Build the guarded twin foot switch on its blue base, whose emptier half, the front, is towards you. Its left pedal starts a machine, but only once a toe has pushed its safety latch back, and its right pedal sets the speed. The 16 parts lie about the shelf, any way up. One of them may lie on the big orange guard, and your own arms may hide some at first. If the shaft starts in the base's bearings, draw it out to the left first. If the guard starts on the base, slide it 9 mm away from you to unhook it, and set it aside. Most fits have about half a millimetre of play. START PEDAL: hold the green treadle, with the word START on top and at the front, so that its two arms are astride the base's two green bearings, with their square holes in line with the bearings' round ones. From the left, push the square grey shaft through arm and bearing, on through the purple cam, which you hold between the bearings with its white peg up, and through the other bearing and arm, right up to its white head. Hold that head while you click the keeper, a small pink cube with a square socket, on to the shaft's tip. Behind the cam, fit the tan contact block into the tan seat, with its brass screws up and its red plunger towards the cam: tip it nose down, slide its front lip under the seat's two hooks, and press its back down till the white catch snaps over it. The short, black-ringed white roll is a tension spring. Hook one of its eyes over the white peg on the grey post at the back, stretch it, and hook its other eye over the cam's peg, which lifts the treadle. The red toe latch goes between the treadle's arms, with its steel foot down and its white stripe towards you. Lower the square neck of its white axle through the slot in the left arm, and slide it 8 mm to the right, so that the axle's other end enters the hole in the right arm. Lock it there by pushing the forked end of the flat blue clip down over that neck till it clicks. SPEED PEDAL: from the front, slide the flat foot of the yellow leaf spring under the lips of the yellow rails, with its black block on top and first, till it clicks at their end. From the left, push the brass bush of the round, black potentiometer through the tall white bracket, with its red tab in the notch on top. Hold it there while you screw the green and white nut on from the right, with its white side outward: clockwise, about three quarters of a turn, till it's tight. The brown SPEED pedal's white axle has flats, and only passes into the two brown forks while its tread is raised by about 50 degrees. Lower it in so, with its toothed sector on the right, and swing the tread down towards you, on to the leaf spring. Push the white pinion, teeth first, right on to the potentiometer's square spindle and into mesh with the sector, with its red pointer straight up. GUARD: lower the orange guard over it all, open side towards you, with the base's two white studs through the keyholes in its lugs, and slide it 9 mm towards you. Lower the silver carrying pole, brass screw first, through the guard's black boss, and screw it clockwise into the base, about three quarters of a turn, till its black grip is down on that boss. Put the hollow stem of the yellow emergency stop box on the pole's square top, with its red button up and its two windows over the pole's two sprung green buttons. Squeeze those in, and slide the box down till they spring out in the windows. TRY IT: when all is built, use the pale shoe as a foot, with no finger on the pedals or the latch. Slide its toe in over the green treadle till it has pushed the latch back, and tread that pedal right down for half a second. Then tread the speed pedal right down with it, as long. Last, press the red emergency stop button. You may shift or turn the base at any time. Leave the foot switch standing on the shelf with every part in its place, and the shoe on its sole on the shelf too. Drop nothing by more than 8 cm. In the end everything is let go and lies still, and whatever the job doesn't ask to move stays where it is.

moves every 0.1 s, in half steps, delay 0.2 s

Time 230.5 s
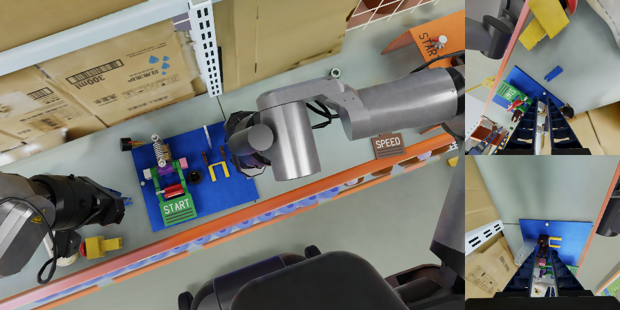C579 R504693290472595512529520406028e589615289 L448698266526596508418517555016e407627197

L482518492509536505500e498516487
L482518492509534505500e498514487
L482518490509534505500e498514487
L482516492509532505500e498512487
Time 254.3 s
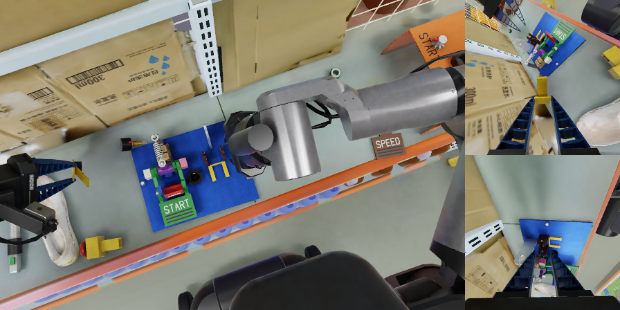C579 R504693290472595512529520406028e589615289 L439679278570562537489559420030e406628189

L630466505461480417490e503568503
L597462503464482428490e505558497
L566466502471488445490e506544495
L538480499481494467490e505528497
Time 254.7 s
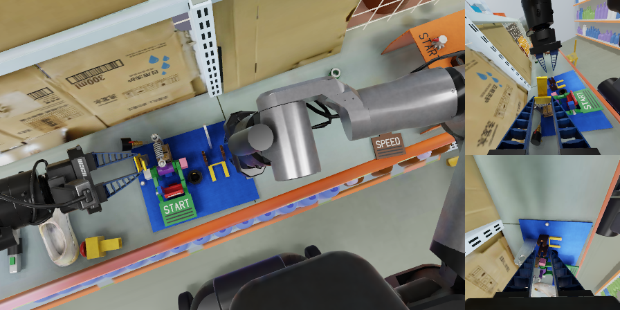C579 R504693290472595512529520406028e589615289 L465673280589527538528534410030e406639190

L515492498492498487490e503514499
hold
hold
hold
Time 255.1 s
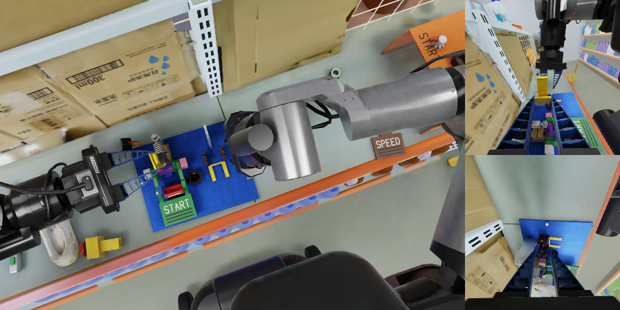C579 R504693290472595512529520406028e589615289 L471669281591512540537517409030e407644190

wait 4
R498484499497498503500e511500497
R498456499491492510500e529500494
R499448504490492512500e536498492
R500470506496500507500e520500496
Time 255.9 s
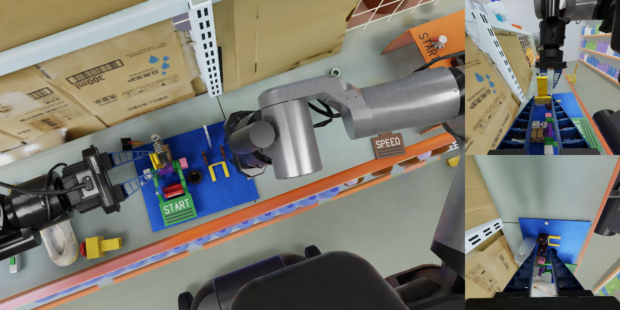C579 R503690290470595509531519407028e590615289 L472669281591512539537517409030e407644190

R499492502
hold
hold
hold
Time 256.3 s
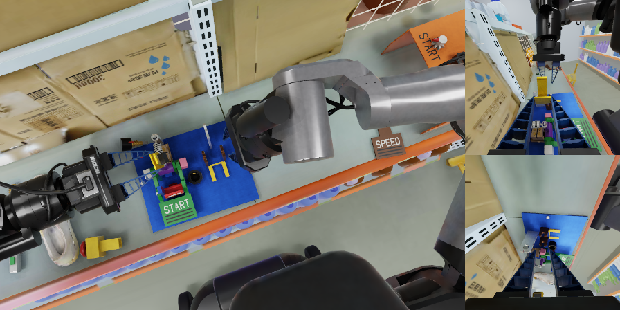C579 R503685290466594506532517407028e593615288 L472669281591512539537517409030e407644190

R486500491496496507500e501512503
R451492470486486523500e504536508
R412476454476478543500e505564510
R394454456472480556500e508584509
R400438477473488561500e512590502
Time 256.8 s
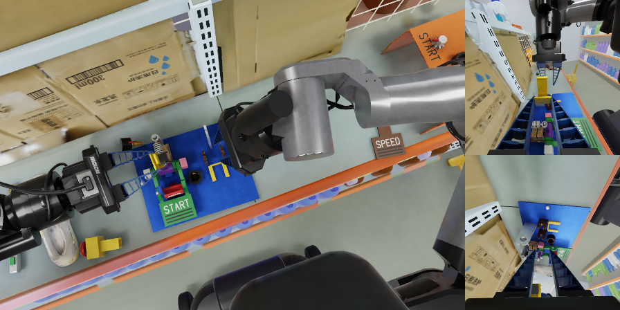C579 R496683286455589497537516408028e594619289 L472669281591512539537517409030e407644190

R425438499478496556500e514580496
R458458512486502538500e513554493
R487484508493502515500e506524495
R497496501
